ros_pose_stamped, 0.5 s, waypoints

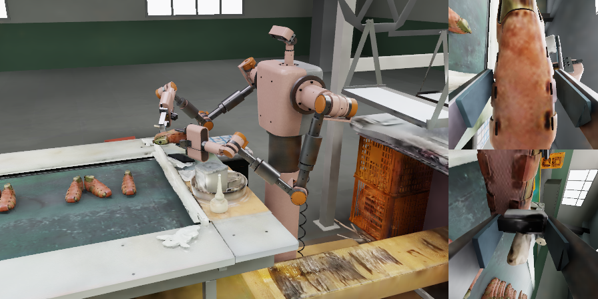R 584 -40 275, 37 83 -42, 12 40 91, 42. L 527 27 242, 46 -89 -1, 2 -1 100, 60. Camera 938 1743 827, -32 -88 -34, -94 34 0
right_pose: {position: {x: 0.5837, y: -0.0396, z: 0.2748}, orientation: {x: 0.155, y: 0.827, z: 0.525, w: 0.128}}
right_gripper: {position: 0.0418}
left_pose: {position: {x: 0.5271, y: 0.0272, z: 0.2422}, orientation: {x: 0.691, y: 0.172, z: 0.162, w: 0.683}}
left_gripper: {position: 0.0600}

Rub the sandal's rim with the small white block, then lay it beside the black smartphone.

right_pose: {position: {x: 0.5875, y: -0.0410, z: 0.2741}, orientation: {x: 0.155, y: 0.827, z: 0.524, w: 0.130}}
right_gripper: {position: 0.0000}
left_pose: {position: {x: 0.5246, y: 0.0244, z: 0.2430}, orientation: {x: 0.691, y: 0.169, z: 0.160, w: 0.685}}
left_gripper: {position: 0.0195}
